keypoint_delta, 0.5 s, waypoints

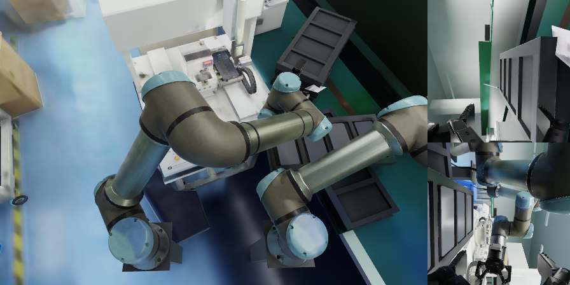R 648 728 488, -100 0 -7, 0 -100 0, 88. L 346 760 723, 52 14 84, -7 99 -11, 78. Camera 958, 0 89 46, 100 0 0

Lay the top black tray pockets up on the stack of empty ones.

R500500500500500500500500500 L487482479499508499500489500
